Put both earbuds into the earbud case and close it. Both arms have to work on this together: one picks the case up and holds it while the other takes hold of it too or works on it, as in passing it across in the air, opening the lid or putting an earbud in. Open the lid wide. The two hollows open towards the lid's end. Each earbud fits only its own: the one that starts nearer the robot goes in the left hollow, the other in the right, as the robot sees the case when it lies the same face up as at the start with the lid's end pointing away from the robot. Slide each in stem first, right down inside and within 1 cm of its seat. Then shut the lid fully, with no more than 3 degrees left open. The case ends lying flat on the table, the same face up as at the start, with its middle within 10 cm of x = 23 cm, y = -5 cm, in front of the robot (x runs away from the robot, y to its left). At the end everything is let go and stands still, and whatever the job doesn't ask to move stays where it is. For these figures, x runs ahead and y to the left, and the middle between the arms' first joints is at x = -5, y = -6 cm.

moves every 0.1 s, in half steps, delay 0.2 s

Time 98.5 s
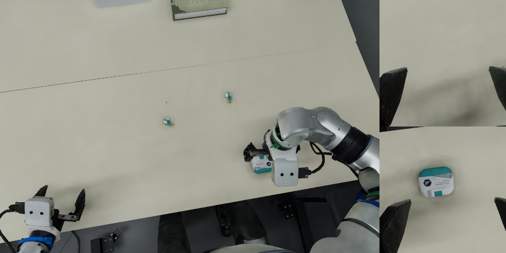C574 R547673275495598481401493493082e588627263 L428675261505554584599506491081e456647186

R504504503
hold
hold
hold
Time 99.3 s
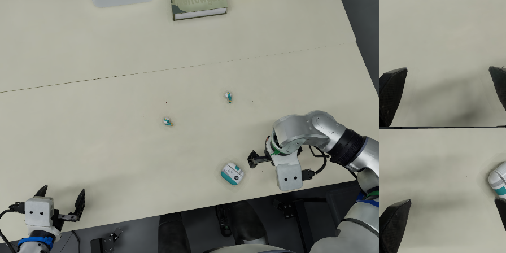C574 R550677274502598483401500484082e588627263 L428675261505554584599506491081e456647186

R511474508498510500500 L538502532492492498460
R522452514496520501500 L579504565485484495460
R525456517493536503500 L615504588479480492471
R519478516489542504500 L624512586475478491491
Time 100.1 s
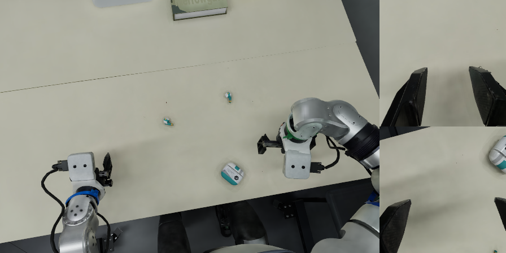C574 R554670280497598480400499510082e591621262 L450673282491562578599501511039e459658209

R515498519489548504500 L631522577469488492500
R513492525491548504500 L628514583473486493500
R515490525493550505500 L606530574476486499500e557472572
R515488527493550505500 L589546567481486502500e537472548
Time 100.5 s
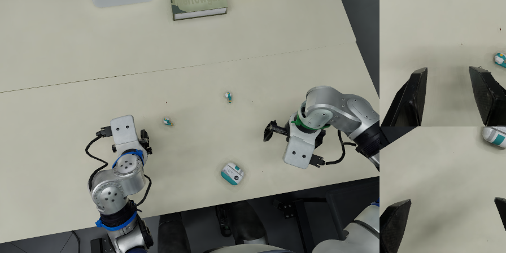C574 R557668284490597478407498536082e591617261 L470676296486575565597498523039e473660234

R515488527493550505500e501480496 L553536541489492504500
R515490527493548505500e500480498 L532512525
R518492524493548505500 L514494511503504505500
R520498522491550504500 L516486511505506503500
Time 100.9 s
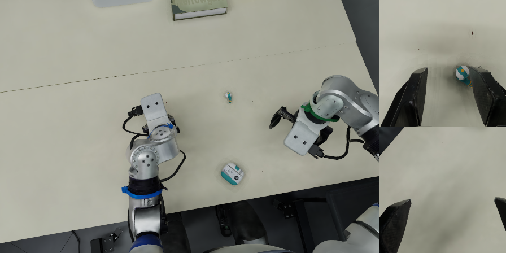C574 R559666289482596479420498560082e592616260 L482684305481582554595500532039e480657243

R517492528493550505500 L516484511505506503500
R517490530493550505500 L516484511505506503500
R510492520495534503500 L513488509504506503500
R506494511498518502500 L509492506
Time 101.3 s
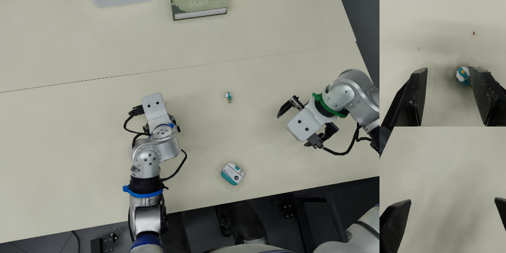C574 R562666293475595480439500580082e592614260 L482684305480582554595501532039e480657243

R501496504500506502500 L505494503
R502496502
R500496502
R502496502
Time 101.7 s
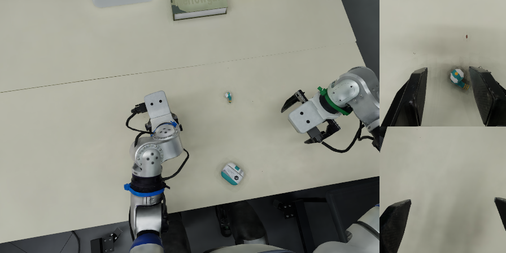C574 R563665295472594482448501585082e592614260 L484682306481581555595502531039e481656243

R502496502
hold
hold
hold
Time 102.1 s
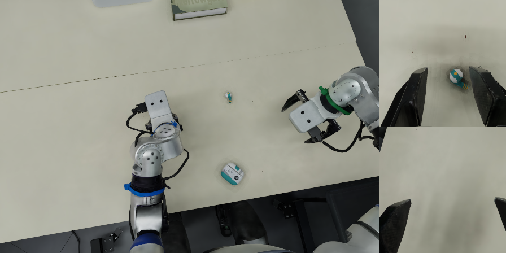C574 R563665295472594482449501586082e592614260 L484682306481581555595502530039e481656243

hold
L506510499500490498500
L515518499500480498500
L511526498500478500500
L501530496500484502500
L495524497499490504500
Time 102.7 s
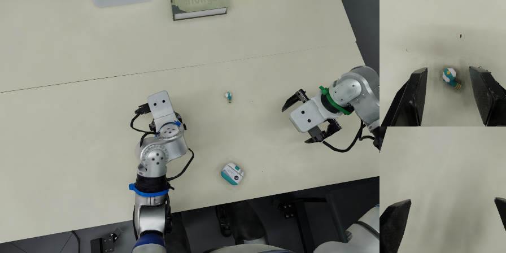C574 R563665296471594482449501586082e592614260 L486683307480581555594500535039e483657243

L496522497
L496522497
L498520498
L496518497
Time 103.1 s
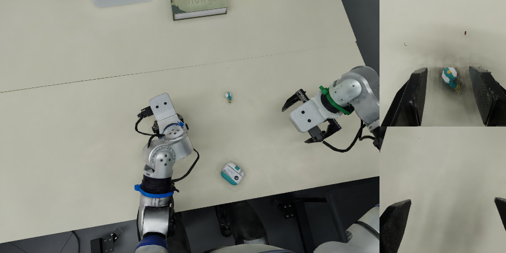C574 R563665296471594482449501586082e592614260 L486686307475580554591501541039e484658242

L496520497
L496522497
L495522497
L495516495
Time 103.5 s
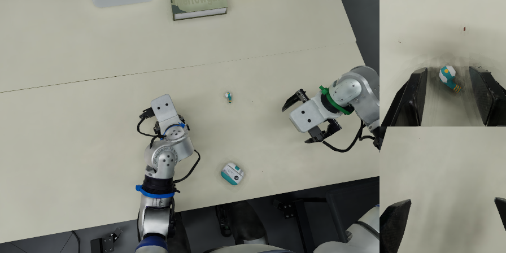C574 R563665296471594482449501586082e592614260 L487689307476580554591500540039e484658241

L493512495
L493512493496500501495
L493512493496500501495
L493512493496500501490
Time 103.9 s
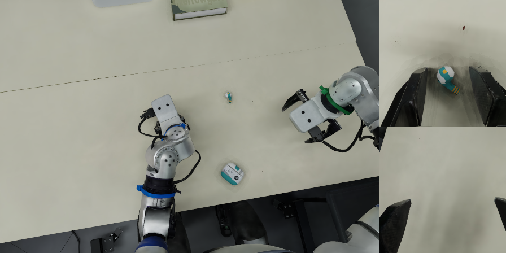C574 R563665296471594482449501586082e592614260 L487690307475580555591500541038e484659241

L495512493496500501490
L497512493496500499490
L499512494496500499490
L499512494496500499490
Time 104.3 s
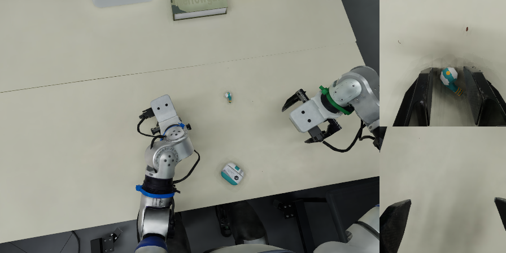C574 R563665296471594482449501586082e592614260 L486690307475580555591501541026e484658241

L501512494496500499490
L501510494496500499491
L501510494496502499492
L502510492496502499495
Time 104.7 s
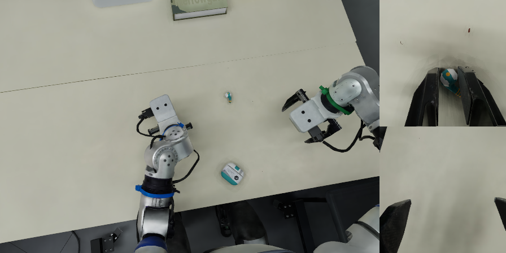C574 R563665296471594482449501586082e592614260 L486690307474580555591501541016e484658241

L504510493496502499495
L501510494498500500505
L501510494
L501510494
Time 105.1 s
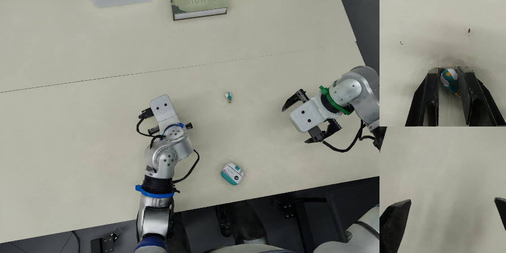C574 R563665296471594482449501586082e592614260 L486690307474580555591501542015e484658241

L502510492
L502510492
L501510494
L501510494
L501510494
L505464503502506498500
L512420513507510497500
L526398544527520495500
L536402574546528493500
L544418578552536496500
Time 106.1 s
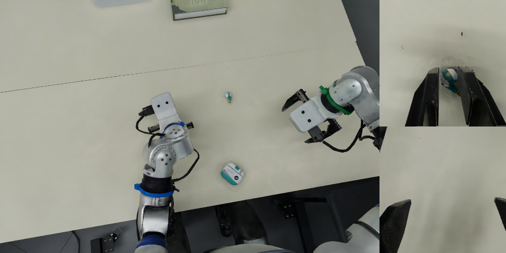C574 R563665296471594482449501586082e592614260 L487683308477579557593500537015e484657243

L546418578553538500500
L552418565551542502500
L552420557550544504500
L553430539546548507500
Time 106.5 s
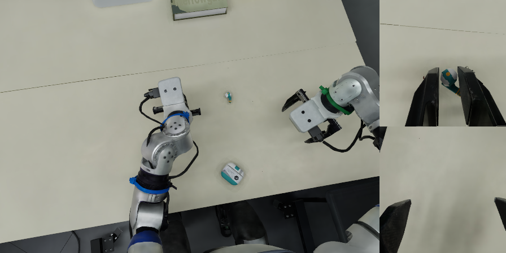C574 R563665296471594482449501586082e592614260 L495671321495561579599490514015e480654246

L553432531543550509500
L554440517538552512500
L554444507536554513500
L548458495531554516500
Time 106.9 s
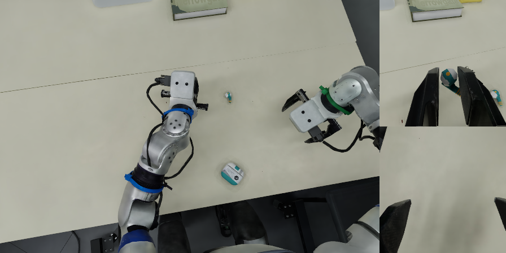C574 R563665296471594482449501586082e592614260 L505662327520541589598493481015e475651247

L547462489529556518500
L539474477523556519500
L533484468520556520500
L527494458516556522500
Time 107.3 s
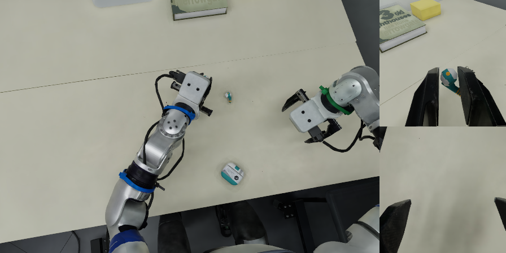C574 R563665296471594482449501586082e592614260 L514658325547532582585507448015e470648247

L525496454516558524500
L512504449511556525500
L501512445507556526500
L488520438502554529500
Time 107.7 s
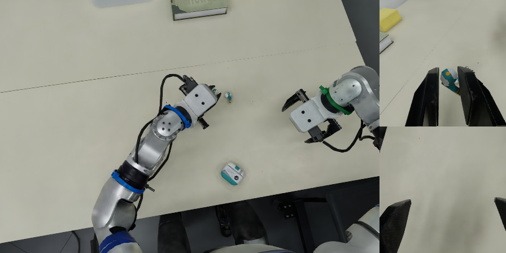C574 R563665296471594482449501586082e592614260 L520660316570536562559520422015e465644246

L478526435498554530500
L467530430496552530500
L461530427494552529500
L445526426490550531500
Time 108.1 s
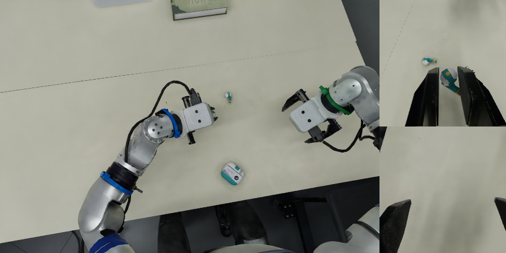C574 R563665296471594482449501586082e592614260 L518668303579551534525524406015e460641245

L434524424487548532500
L421524423483546533500e477484483
L420526421481546533500e481486484
L428530433484540529500
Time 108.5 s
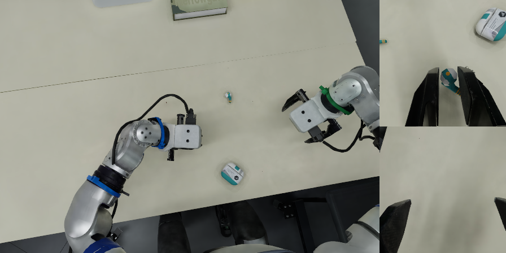C574 R563665296471594482449501586082e592614260 L509675287573568503491514401015e456637243

L430536443489534526500
L459542471495520513500
L476544495501508506500
L494524511
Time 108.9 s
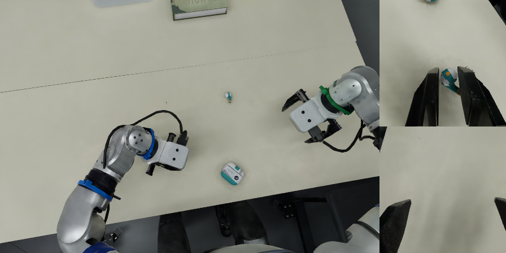C574 R563665296471594482449501586082e592614260 L498683273558578477465498406015e454637241

L497506516506498499500
L497494516507496497500
L499492514507496497500
L499490514507496497500
